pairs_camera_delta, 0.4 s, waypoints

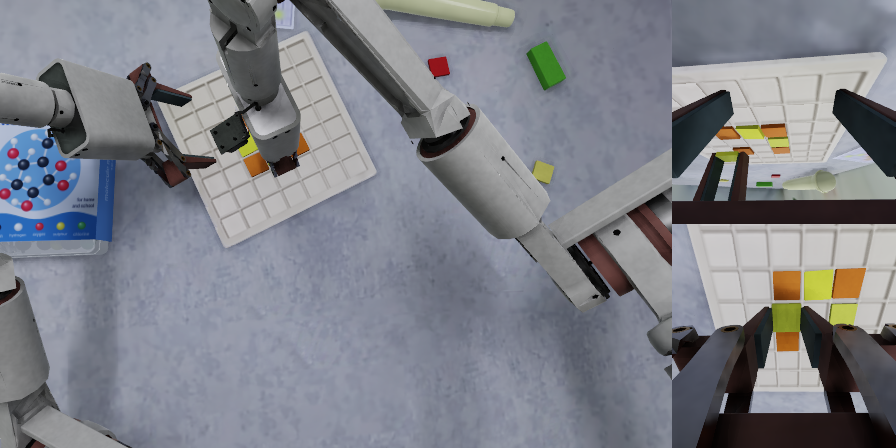R -78 -92 559, -7 11 99, -44 -90 7, 24. L -178 -120 587, 39 -7 92, -37 -93 8, 78. Camera 587, 6 -11 -99

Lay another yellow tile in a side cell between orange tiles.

R: position x=+2 y=+0 z=+11 rotation rx=+0.1 ry=+0.2 rz=+0.0 grip=-4 | L: position x=-1 y=+2 z=+2 rotation rx=-0.2 ry=-0.4 rz=+0.0
